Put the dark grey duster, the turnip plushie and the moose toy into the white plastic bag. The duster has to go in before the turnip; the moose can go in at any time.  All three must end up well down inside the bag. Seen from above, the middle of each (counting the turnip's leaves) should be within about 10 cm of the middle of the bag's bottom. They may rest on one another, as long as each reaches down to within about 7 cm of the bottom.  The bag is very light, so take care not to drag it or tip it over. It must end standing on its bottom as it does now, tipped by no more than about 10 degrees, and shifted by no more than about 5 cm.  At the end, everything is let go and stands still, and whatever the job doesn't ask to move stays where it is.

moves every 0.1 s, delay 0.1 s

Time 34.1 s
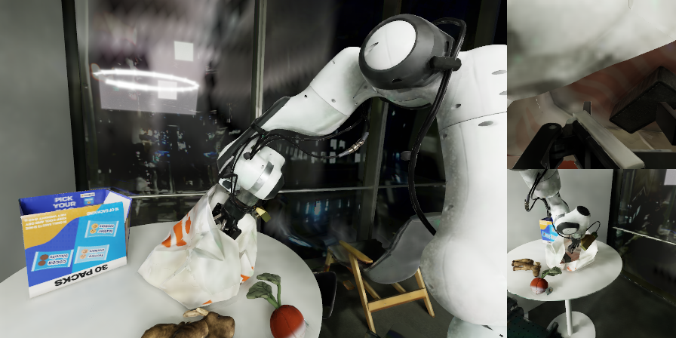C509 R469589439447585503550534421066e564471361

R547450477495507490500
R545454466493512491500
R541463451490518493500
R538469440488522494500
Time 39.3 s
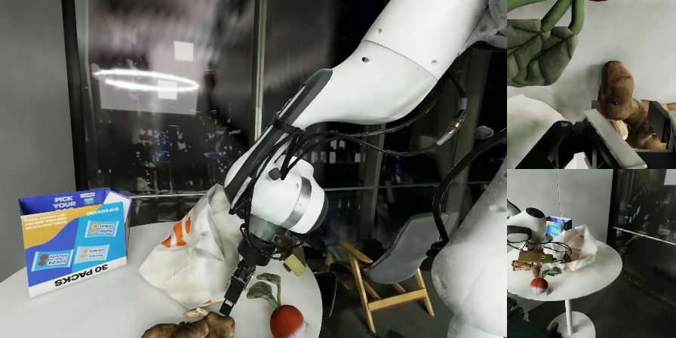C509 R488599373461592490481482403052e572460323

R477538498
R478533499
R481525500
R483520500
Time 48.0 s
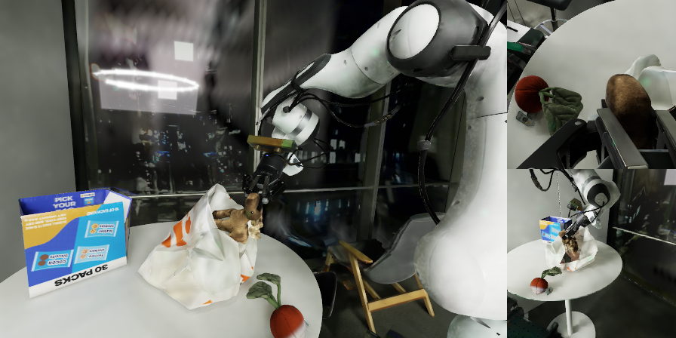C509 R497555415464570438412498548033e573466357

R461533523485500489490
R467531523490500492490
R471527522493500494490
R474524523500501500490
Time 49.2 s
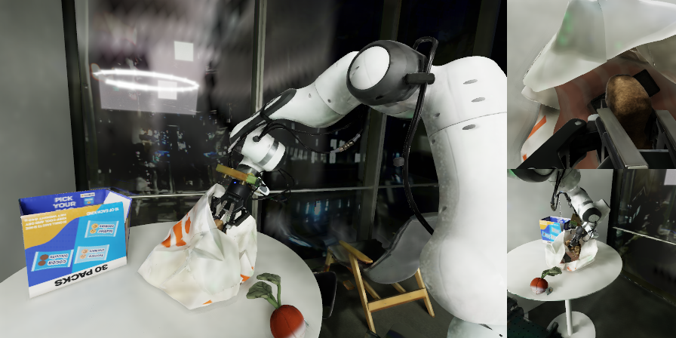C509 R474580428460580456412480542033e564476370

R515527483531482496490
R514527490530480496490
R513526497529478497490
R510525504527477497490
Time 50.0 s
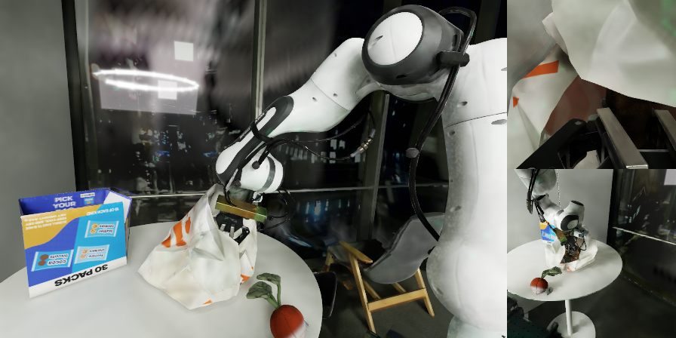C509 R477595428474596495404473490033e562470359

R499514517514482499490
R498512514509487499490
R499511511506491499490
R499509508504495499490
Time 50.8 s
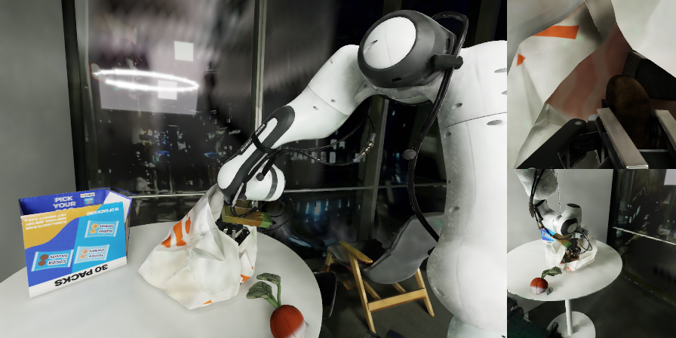C509 R477598432474596505408477469036e561471361

R499505503501498498514
R498505502500499499505
R498504502
R497503502
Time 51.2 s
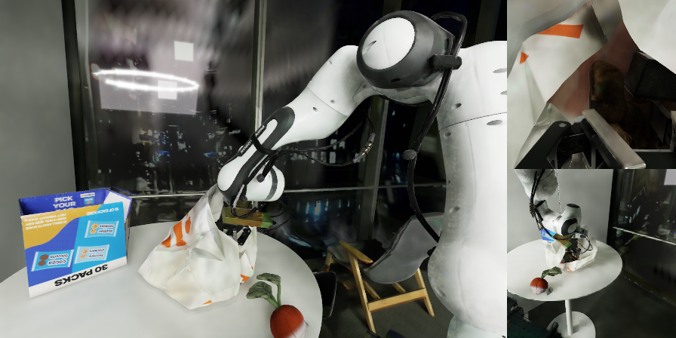C509 R477599432475597505408478467054e561471361

R498502502
R499500502
R499500500
R500499500
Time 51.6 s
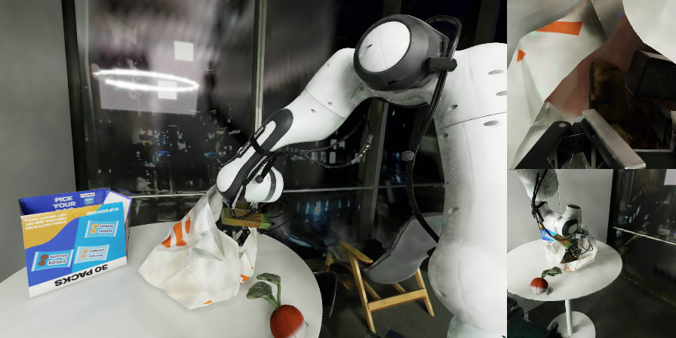C509 R477600433475597505408478467054e560472362

hold
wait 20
R505490500500501499500
R509481500499503498500
R518468502498509495500
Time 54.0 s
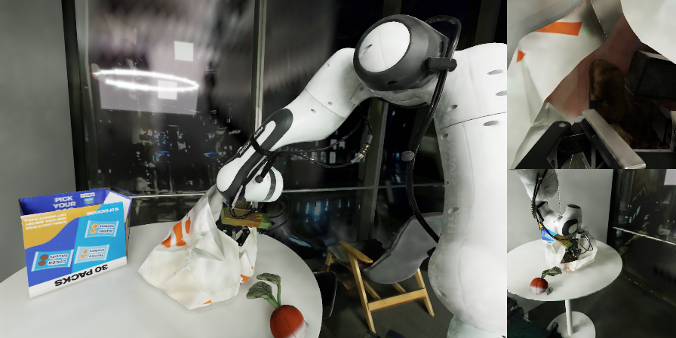C509 R477599433476597504408478468054e561471361

R527459505498514492500
R537451503498520488534
R543448500499525485534
R547447485503527482530
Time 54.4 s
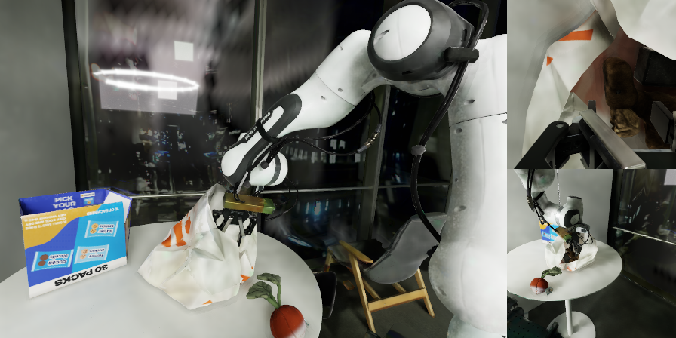C509 R485589434485599504403486482062e564467355

R548448472507528480521
R543455455511525481512
R540462443513521483500
R536471430515517485500
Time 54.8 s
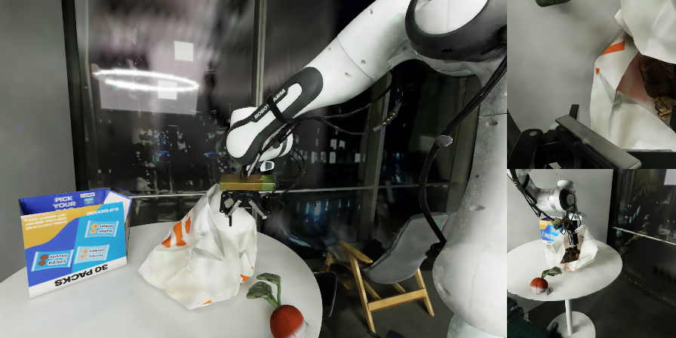C509 R497574427507599510401506509087e569462341

R533477421516513486500
R530485415517510489500
R528490412517507492500
R527499412515503496500
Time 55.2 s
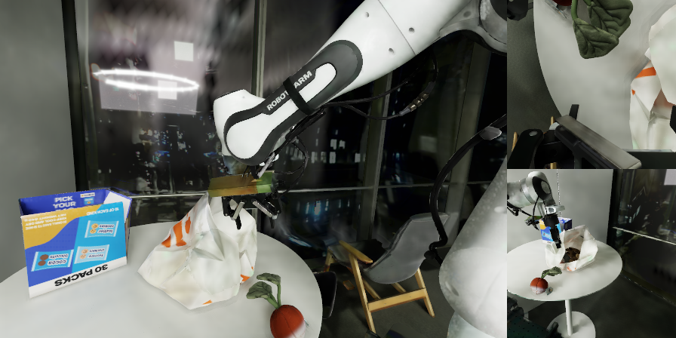C509 R504567404525595520405519526087e577459323

R528506414514501498500
R528519422511499502500
R528529427508498504500
R525541445504497506500e539513468
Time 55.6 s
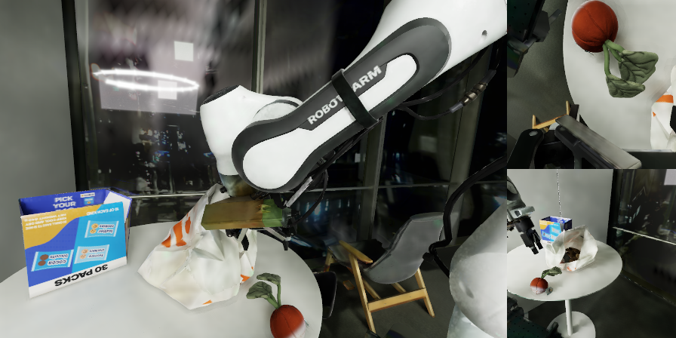C509 R510568378530590532407520531087e588461306

R519549462502497507500e526509482
R512550480500497507500
R507549491499498506500
R501541497498498505500
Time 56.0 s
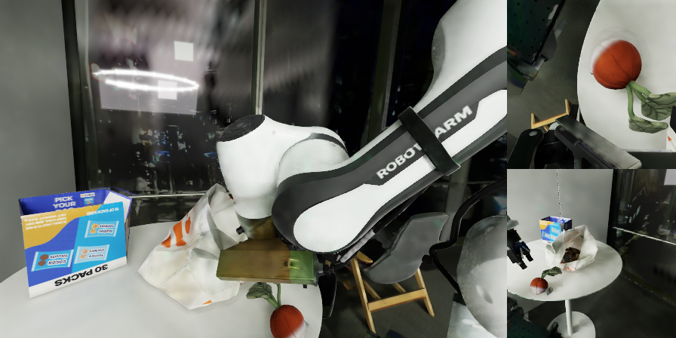C509 R517580367527589537406516530087e595464300

R497534499498498504500
R493524500498498503500
R490516500498498503500
R489510500499497503500
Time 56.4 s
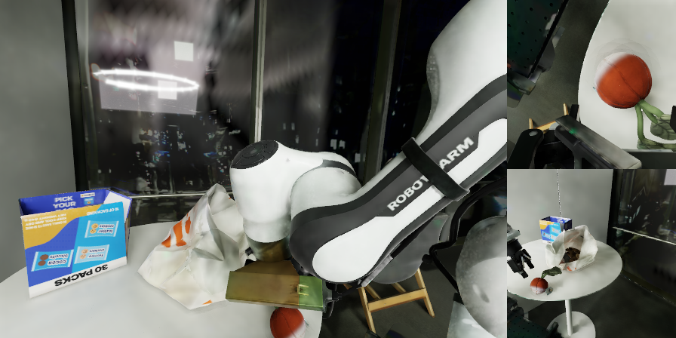C509 R520588367526590536406515531087e593463300

R489507499499497503500
R489507499499497502500
R490507499499497502500
R492506499499497501500
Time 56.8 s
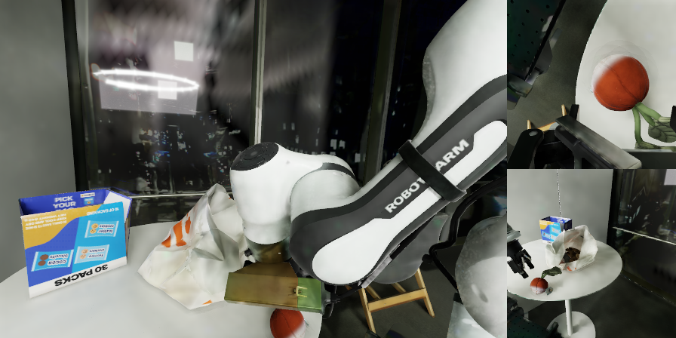C509 R519589367524590536406513530087e592463301

R495505500
R497503500
hold
hold
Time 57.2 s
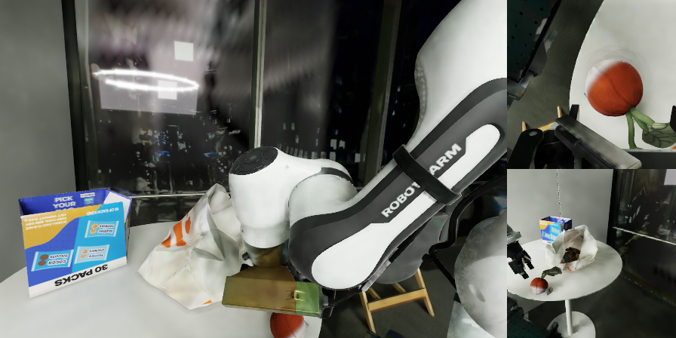C509 R517591367523590536405513529087e591463302

R499498501
R499497501
R499497501
R499497501
R500498500
hold
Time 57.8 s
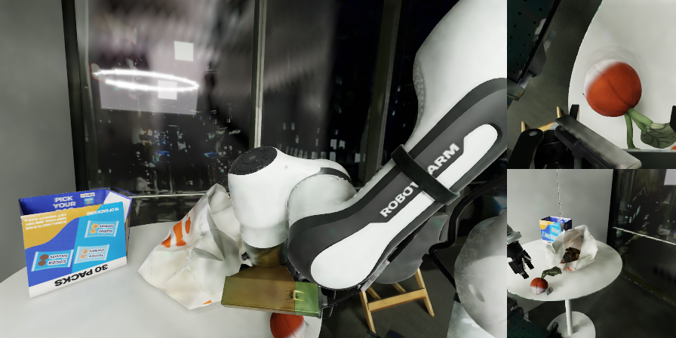C509 R517591367523591536405513528087e590462302

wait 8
R504507504500501500500
R507515507
R510527512500502500500
R511538514
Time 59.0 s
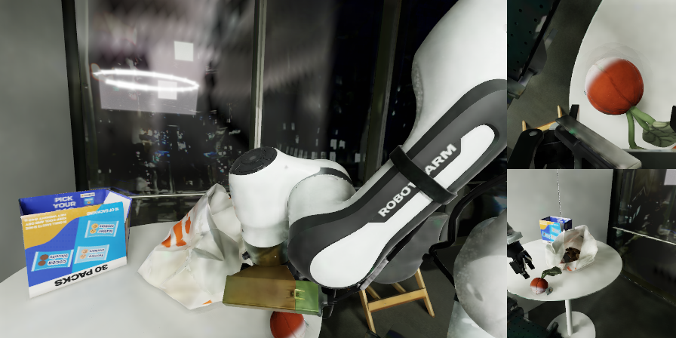C509 R518591368524590536405513529087e589462302

R509544512
R507545509498502502500
R503541504498502502500
R501537502498502503500
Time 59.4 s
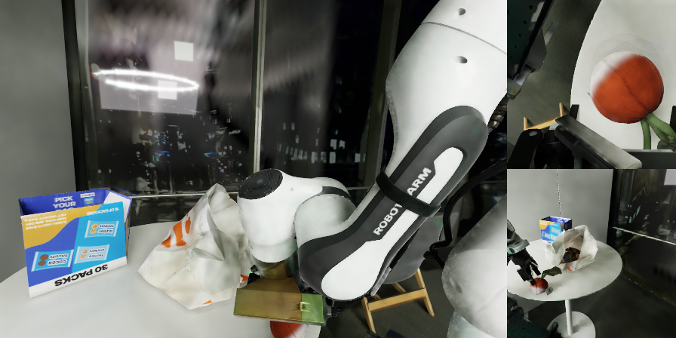C509 R523600374525589538405515529087e582461307

R499532499498501503500
R498528498497501503500
R497522496497501503500
R495517495497502504500
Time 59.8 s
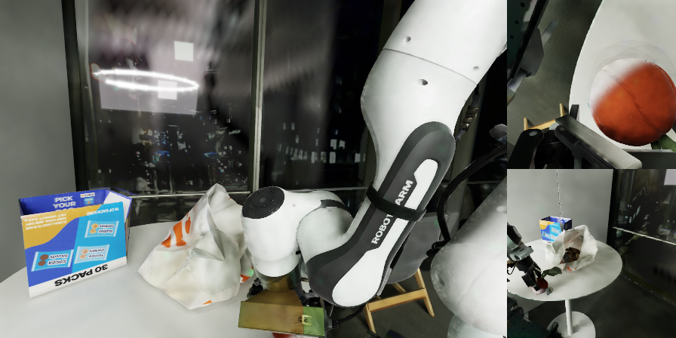C509 R525607376526589538405515529087e575460314

R493513494498502504500
R492510493498501504500
R492508492499501503460
R493507492499501503460
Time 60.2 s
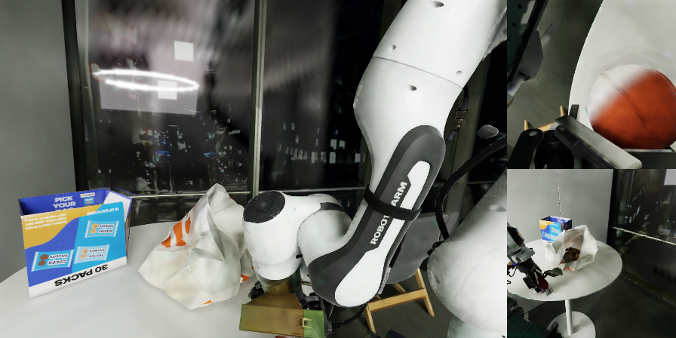C509 R525609377526589537406515529086e573460317

R493507493499501503460
R495507494498501503460
R496506495498501502460
R498505496498501501460
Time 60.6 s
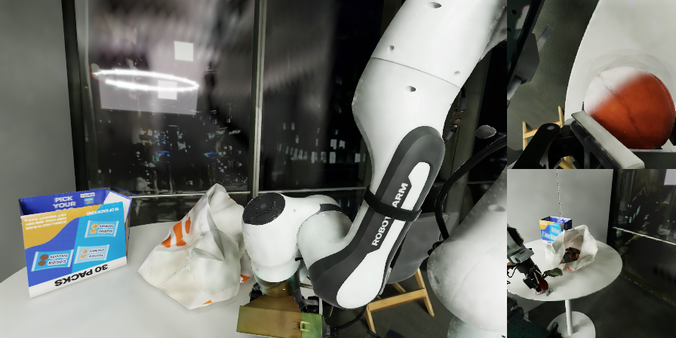C509 R523610376524590537405513530068e573460317

R499504496498500501460
R499504496
R499504496
R500504496
R500504496
R500504496
R500504496
R500504496
R500504496
R500504496
R500504496
R500504496
R500504496
R500495496
R500485497
R499466501496499500490
R500447505496498499490
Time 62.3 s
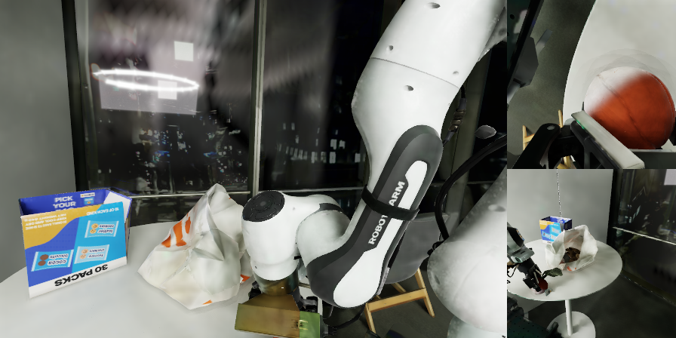C509 R522609375523591535406513531068e574460316

R501426518492494499490
R501413526488490500490
R500414532480486503490
R500421534474482506490
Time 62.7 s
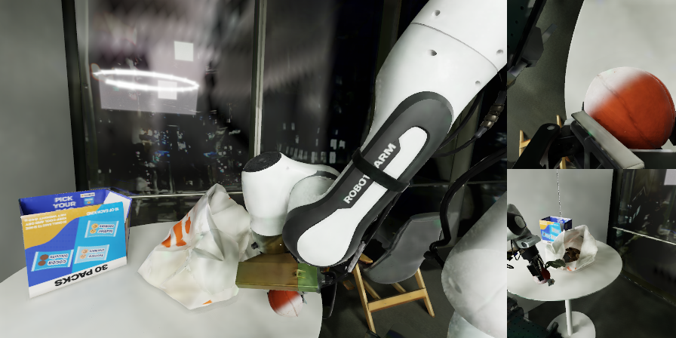C509 R521593382522593528405515526068e584460310

R498436531471479509490
R495449528469478512490
R490460523470476515490
R486468521471475517490
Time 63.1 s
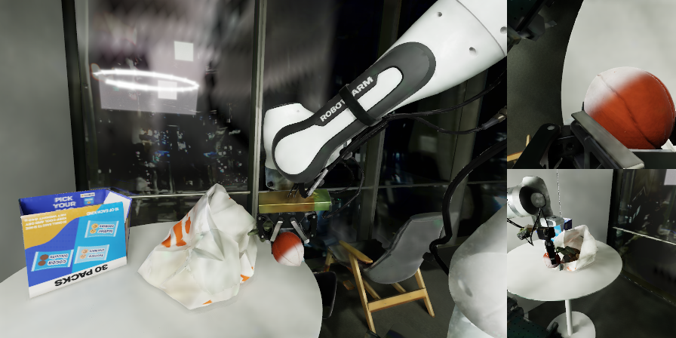C509 R523574395510599508401509506068e592460312

R481474520474474519490
R479478521476473521490
R476481521478472523490
R474482522480472525490
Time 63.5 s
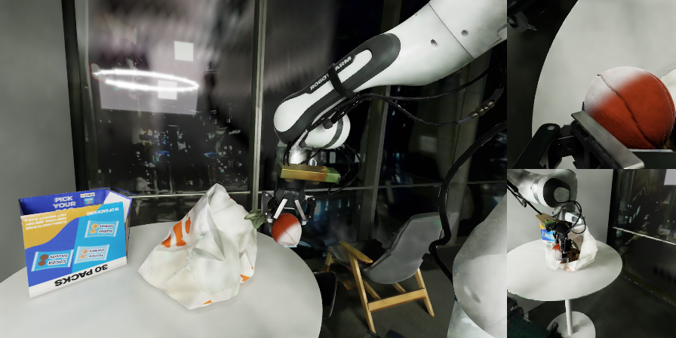C509 R521567405492599487402490484068e591459322

R473483523483472527490
R471484524485472529490
R472485521488474528490
R473485518491477527490
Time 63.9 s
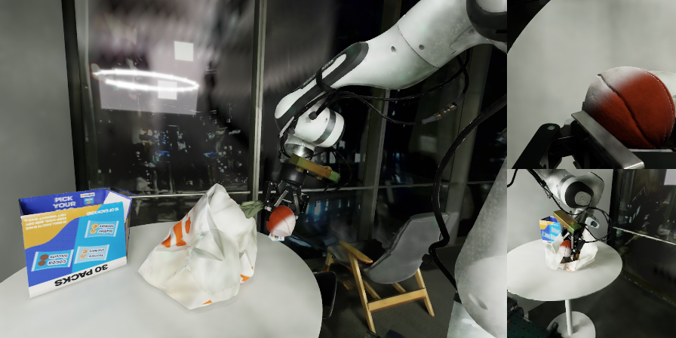C509 R517565414473591469414463465068e584459334

R477486510494483520490
R481486502496488513490
R484485495497492509490
R486483491497494507490
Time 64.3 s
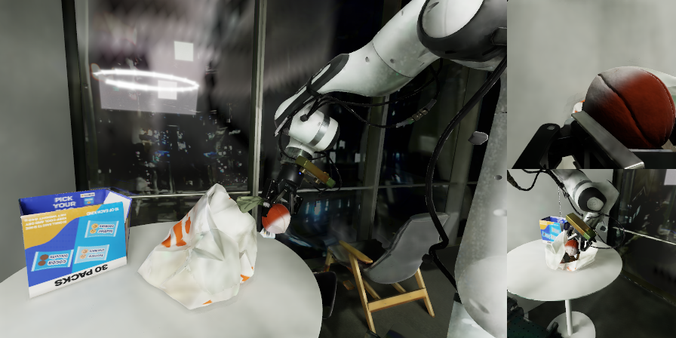C509 R515566420465586462425450456068e578461343

R487482490497495507490
R488483490497496507490
R491486492498497506490
R495491494499498504490
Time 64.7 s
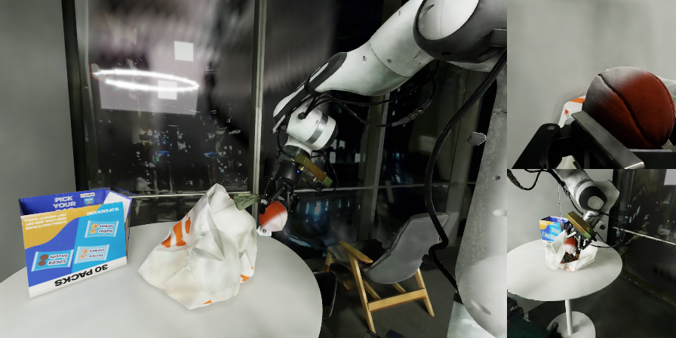C509 R512563419463584459429447455068e578461344

R499495496
R501497497
R501498498
R501499498
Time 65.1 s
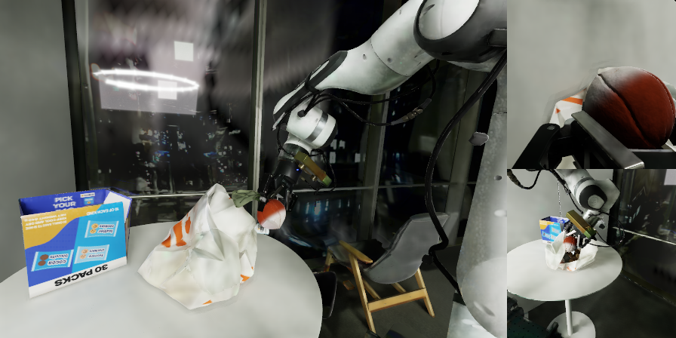C509 R511562418462582458431445454068e578461343

R501500498
R501500498
R501501498
R501502498
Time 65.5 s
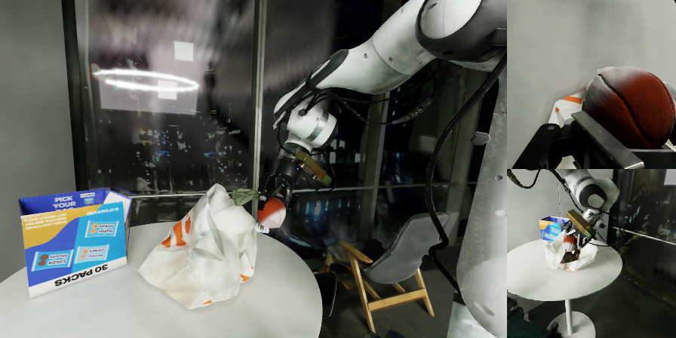C509 R511561418462582458431444454068e578461343

R501502498
hold
hold
hold
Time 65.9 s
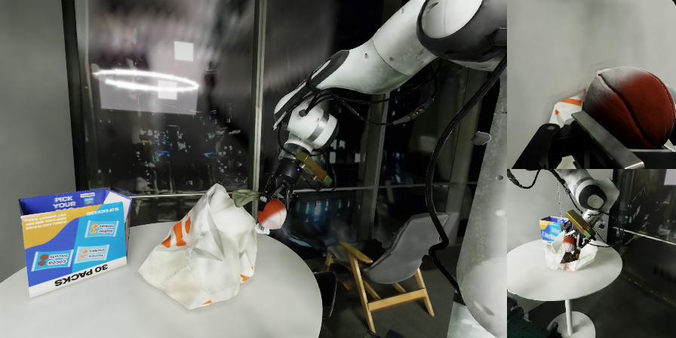C509 R511562417462582458431444454068e578461343

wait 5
R495508507500498498490
R490516512499495496490
R481531522497491494490
R472545531495487492490
R465556532493486489490
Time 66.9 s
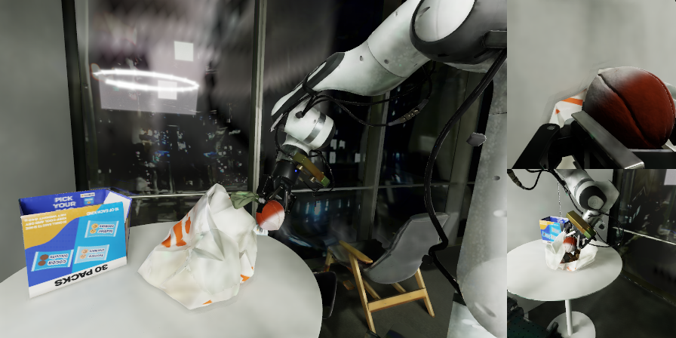C509 R510564419464583457431445453068e575463346

R460562531490486488490
R456559522489494487490
R455553515489501487490
R457541506490512487490
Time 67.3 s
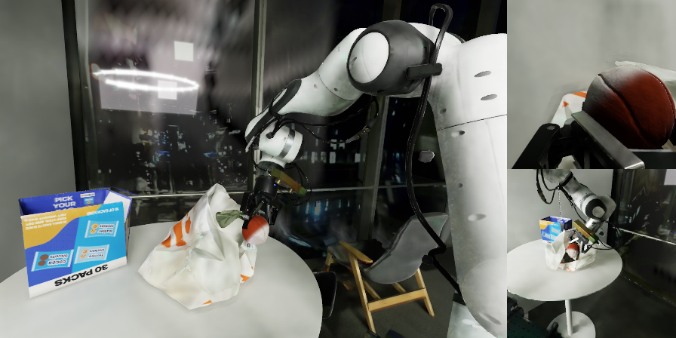C509 R500579425477583449429450450068e559471360

R459530499492519488490
R461521495493525490490
R462517494495529491490
R464516495495531493490
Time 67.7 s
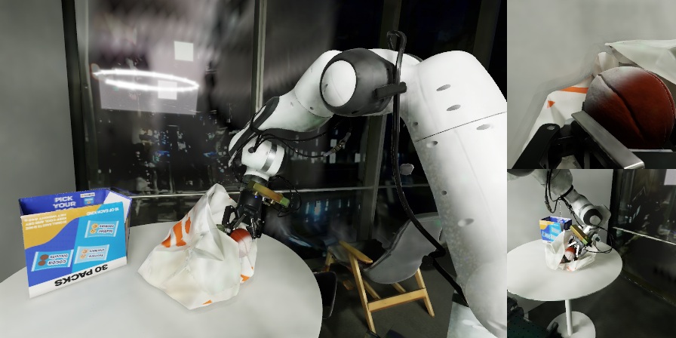C509 R488589424476581447417455469068e551478365

R466517494495532494490
R468517495493532495490
R470517496493532496490
R471515499492531498490
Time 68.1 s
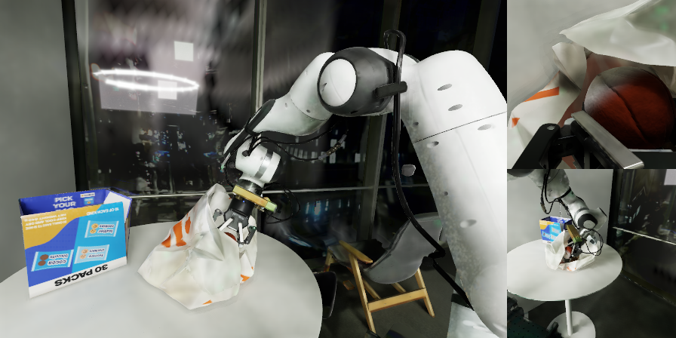C509 R478592424464580452409458499068e549478364

R473514502491530500490
R477512504492525501490
R481512505493521501490
R486511505494515500490
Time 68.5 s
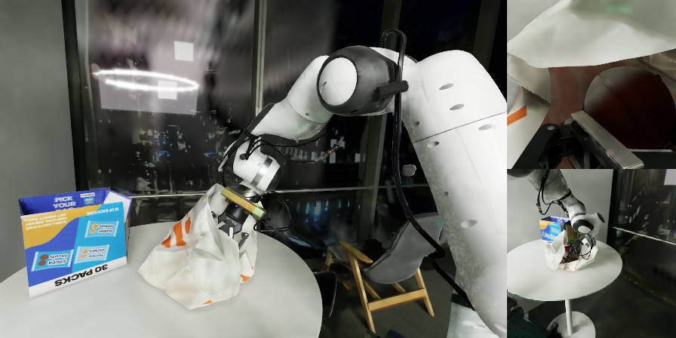C509 R470594425450577459413459528068e548478364

R489510504495511500490
R493509503497506500490
R495509503498504500490
R496509502498502500520
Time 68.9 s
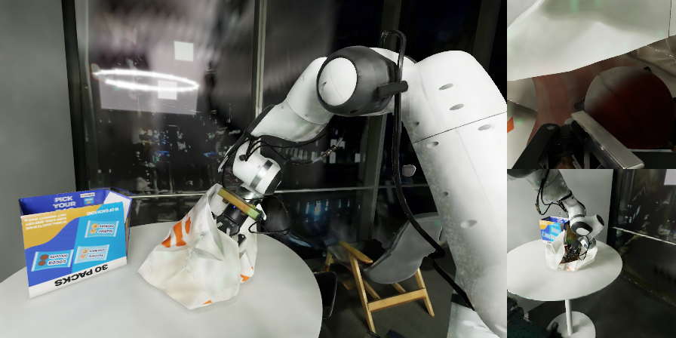C509 R468595426446575462417459538068e548478364

R497509501498501500519
R497509501499501500519
R497508501499501500512
R497508502
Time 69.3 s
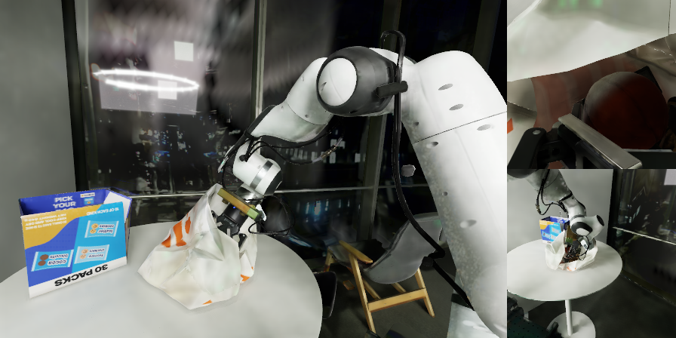C509 R467595426445575462417459539086e548478364

R498506502
R498503502
R498500502
R498498502
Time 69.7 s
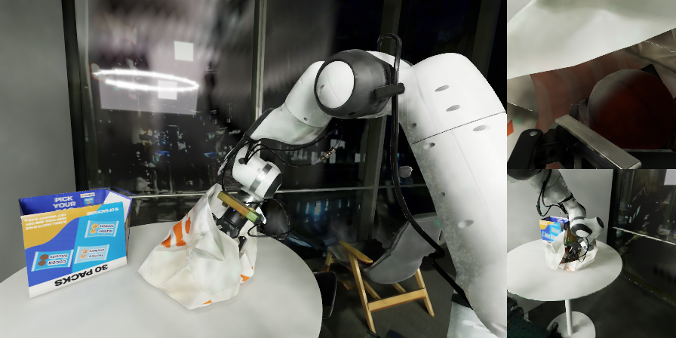C509 R467598426445574461417460540087e548479365

R498498502
hold
hold
hold
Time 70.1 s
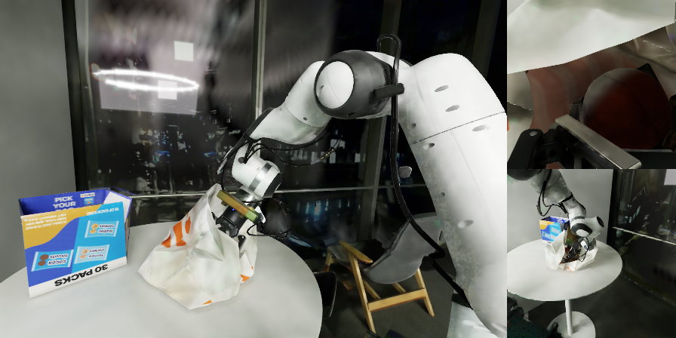C509 R467597426445574462418459539087e548479365

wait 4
R507492503500499500500
R514484506501498501500
R529471506506493503500
R544458503510488504500
R556448496515481506500
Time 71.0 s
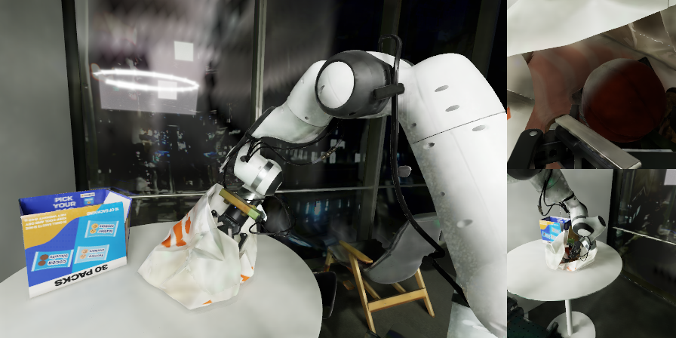C509 R469595430445575464417458537087e549478365

R564442487518476507500
R564443478519473507500
R562447472520472506500
R559452468520471505500
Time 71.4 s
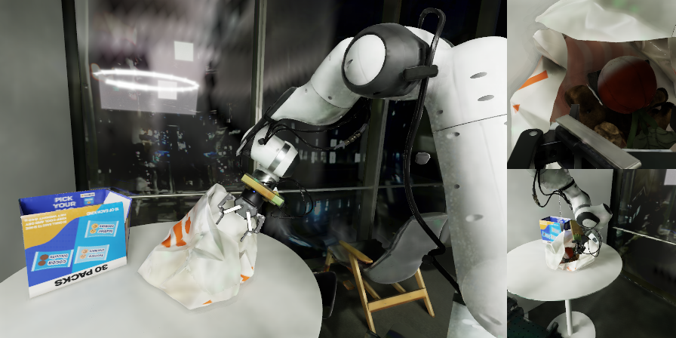C509 R483581432448579468415449512087e559470358

R556456467520470504500
R555459468519470504500
R555461469519470503500
R553464471518471502500
